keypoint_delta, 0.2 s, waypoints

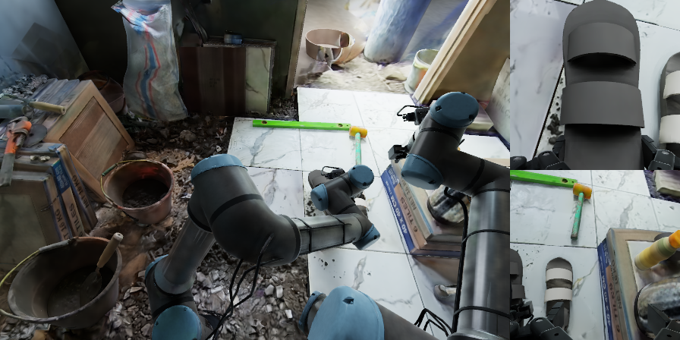R 506 553 525, 33 87 37, 94 -29 -15, 88. L 339 875 563, 0 96 28, 99 -4 16, 77. Camera 968, 2 76 65, 100 -3 0

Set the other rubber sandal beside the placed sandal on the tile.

R501500500499499500499500500 L525550483483501494519492529
